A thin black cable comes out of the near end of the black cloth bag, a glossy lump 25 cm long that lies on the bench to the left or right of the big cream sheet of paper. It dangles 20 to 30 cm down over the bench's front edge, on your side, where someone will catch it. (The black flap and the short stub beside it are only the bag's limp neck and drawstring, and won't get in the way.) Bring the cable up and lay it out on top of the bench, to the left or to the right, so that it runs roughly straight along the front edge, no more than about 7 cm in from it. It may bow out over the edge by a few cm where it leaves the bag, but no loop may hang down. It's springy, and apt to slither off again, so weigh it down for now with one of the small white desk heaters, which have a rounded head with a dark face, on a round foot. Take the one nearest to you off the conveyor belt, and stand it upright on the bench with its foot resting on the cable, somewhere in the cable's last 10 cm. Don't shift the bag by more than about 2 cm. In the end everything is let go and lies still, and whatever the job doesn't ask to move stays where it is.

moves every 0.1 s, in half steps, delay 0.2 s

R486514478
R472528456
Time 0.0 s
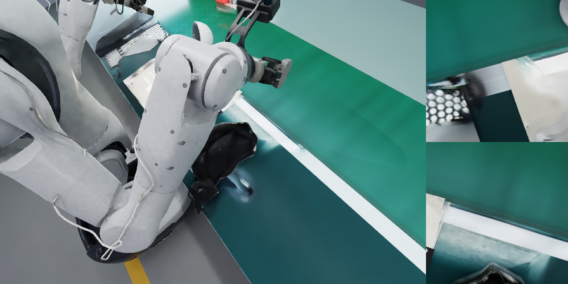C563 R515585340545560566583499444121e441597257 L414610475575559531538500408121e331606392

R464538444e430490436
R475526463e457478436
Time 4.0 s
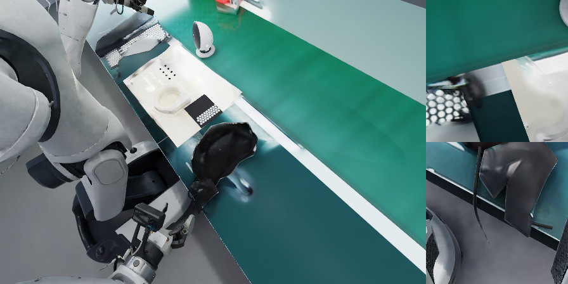C563 R451638262532549581593499463084e375554226 L414610475575559531538500408121e331606392

R471520480503494500500
R475516484501496499500
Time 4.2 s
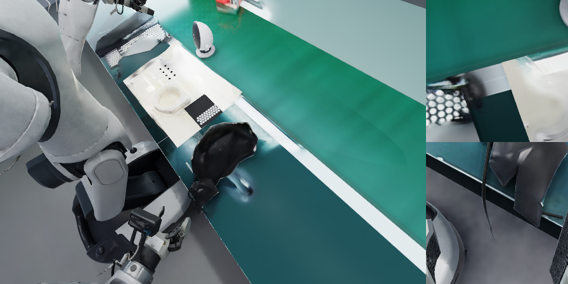C563 R449639260531547582594499465080e377553226 L414610475575559531538500408121e331606392

R481512488501496499500
R484510490e515496492
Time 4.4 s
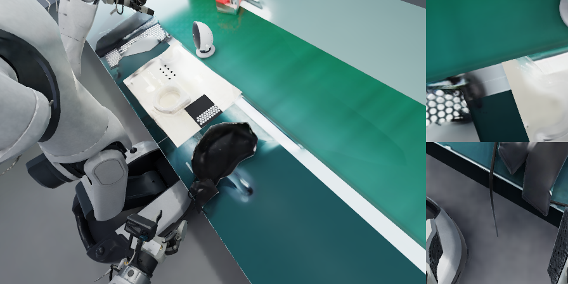C563 R446641258530546583594499467079e378553225 L414610475575559531538500408121e331606392

R488508492501498501500
R488508492503498500500
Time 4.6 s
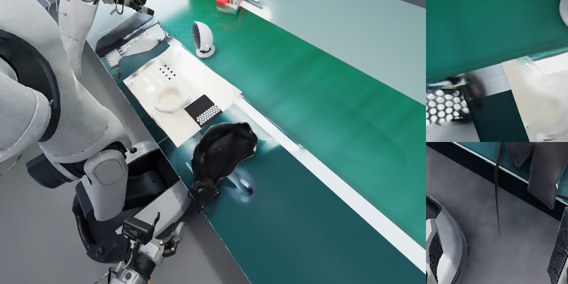C563 R445642257529546584595498468079e379553224 L414610475575559531538500408121e331606392

R491508492
R492508494500498500500
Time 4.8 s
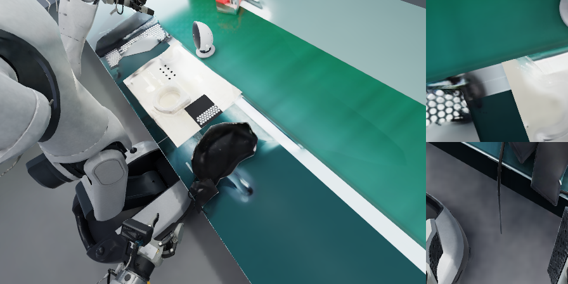C563 R444642257529545584595499468079e380553224 L414610475575559531538500408121e331606392

R490506495501496499500
R495504497
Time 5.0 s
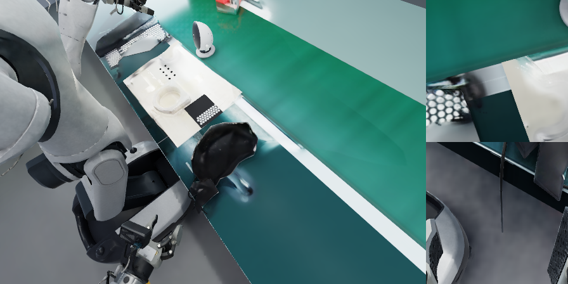C563 R443643256529545585595499469079e380553224 L414610475575559531538500408121e331606392

hold
hold
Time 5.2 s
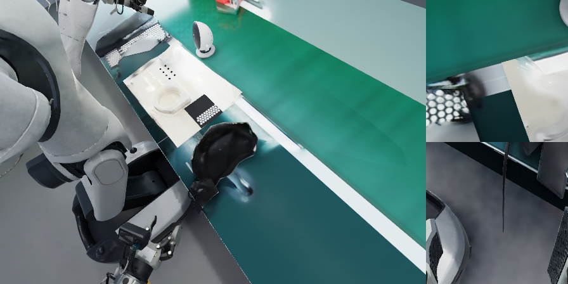C563 R442643255528544585595499470079e381553223 L414610475575559531538500408121e331606392

hold
hold
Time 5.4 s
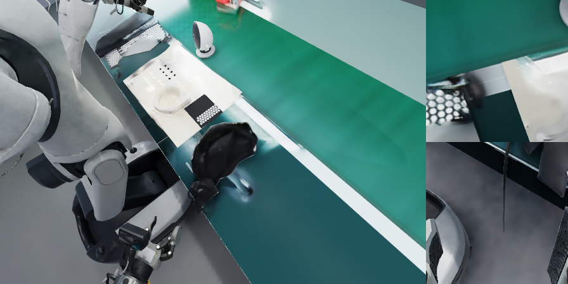C563 R442643255528544585595499470079e381554223 L414610475575559531538500408121e331606392

R500530506499508501500
R501560513499514501500
R500566516501516501500
R503566516501516501494
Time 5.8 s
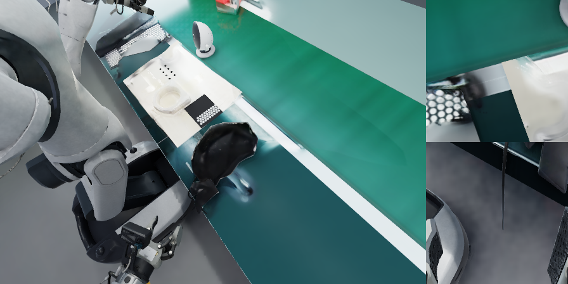C563 R442649256531546583594499466079e380557225 L414610475575559531538500408121e331606392

R502570514500518500494
R500568516500518500500
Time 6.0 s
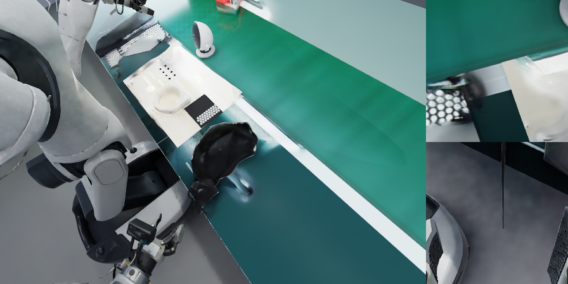C563 R442656258535546582592499461077e379563227 L414610475575559531538500408121e331606392

R500568516500518500500
R502570514500518500500
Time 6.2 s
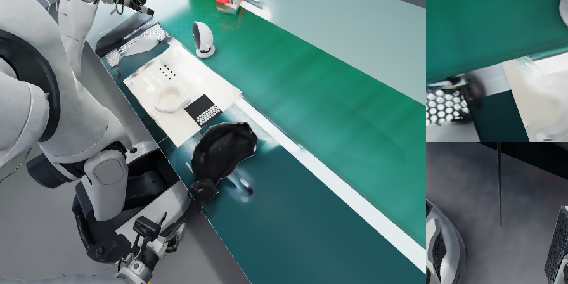C563 R442663259540546579590499456074e379568230 L414610475575559531538500408121e331606392

R500568516501516501500
R500570516500516503495
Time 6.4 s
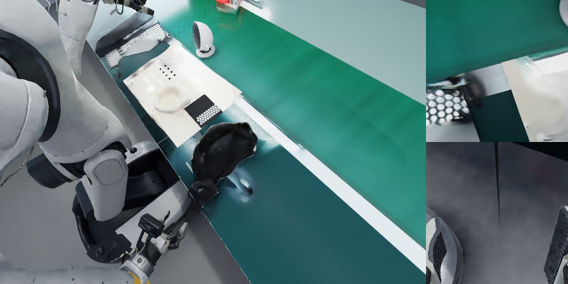C563 R442670260545546577587498450074e379573233 L414610475575559531538500408121e331606392

R502572517499516501495
R500568516500516500500
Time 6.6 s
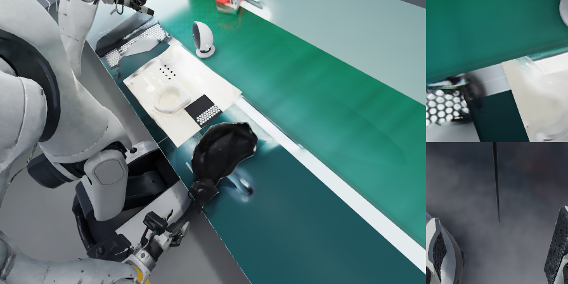C563 R442676261549546574584499446072e379578236 L414610475575559531538500408121e331606392

R500570516501516501500
R500570516501516501500
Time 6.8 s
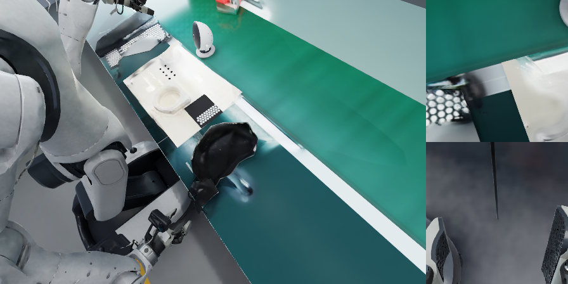C563 R442683263553547571581498441069e380584239 L414610475575559531538500408121e331606392

R502564517500514500500
R501540513500510500500
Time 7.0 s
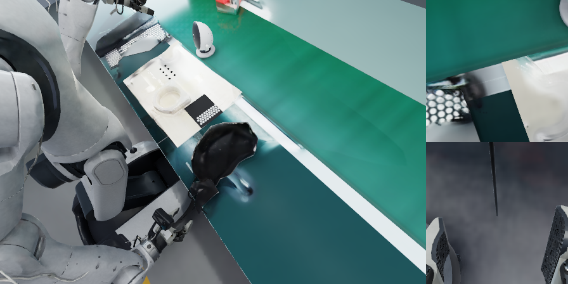C563 R442690264556547568578499437069e383589243 L414610475575559531538500408121e331606392

R501532510501508501495
R499534508500508500495
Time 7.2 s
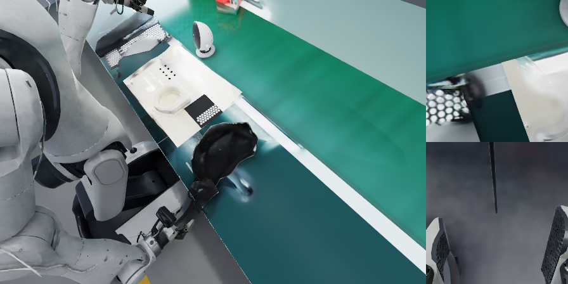C563 R442695265559547566575499434069e385593246 L414610475575559531538500408121e331606392

R501534510499508501500
R501526510501506501500
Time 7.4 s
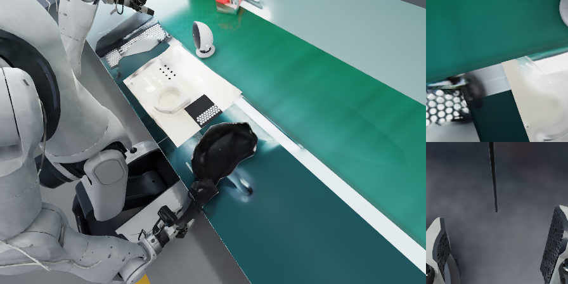C563 R442698265560547564573498432065e386595248 L414610475575559531538500408121e331606392

R500522506501506501500
R500518506
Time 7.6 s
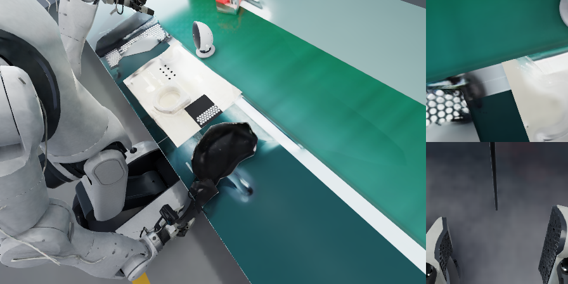C563 R442701266562547563572499431065e388597250 L414610475575559531538500408121e331606392

R501514504
R500514503500504500500
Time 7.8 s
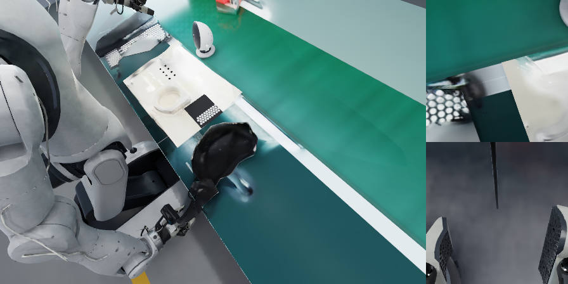C563 R442702267562547562571499429065e390599252 L414610475575559531538500408121e331606392

R501514501
R501512504
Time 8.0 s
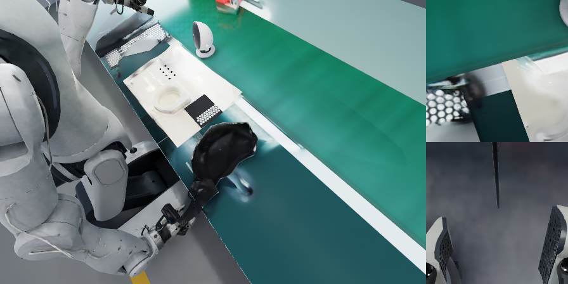C563 R442704267563547562570499429065e392600253 L414610475575559531538500408121e331606392

R501510504
R501504501
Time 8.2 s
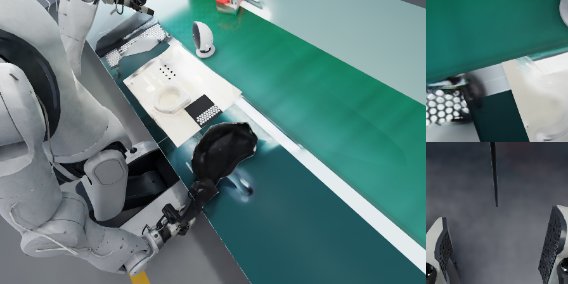C563 R442705267563547561570499428065e393601254 L414610475575559531538500408121e331606392

hold
hold
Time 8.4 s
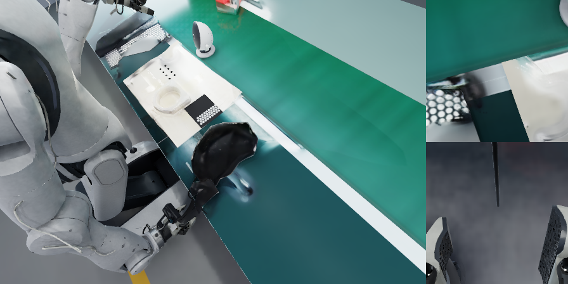C563 R442706267564547561570499428065e394602255 L414610475575559531538500408121e331606392

hold
R505510506504510510500
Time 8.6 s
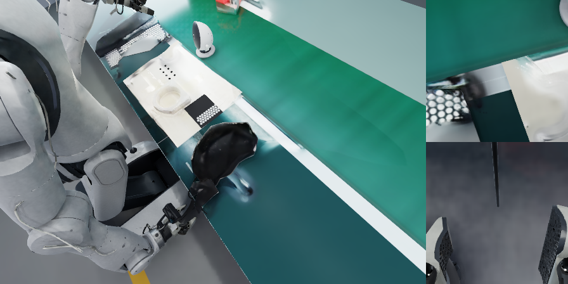C563 R442706268564547561570499428065e394602255 L414610475575559531538500408121e331606392

R508520512510518520500
R510522515513522523500
R512524513511520522500
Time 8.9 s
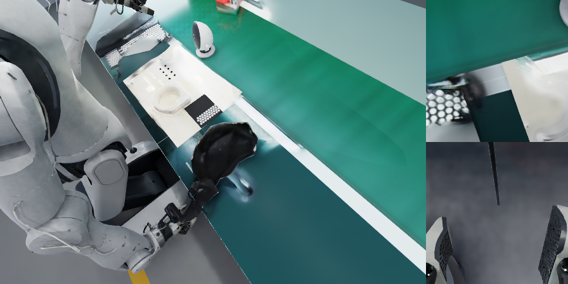C563 R443708269563550559565507424065e393602255 L414610475575559531538500408121e331606392

R523522523513520521500
R525524526513520521500
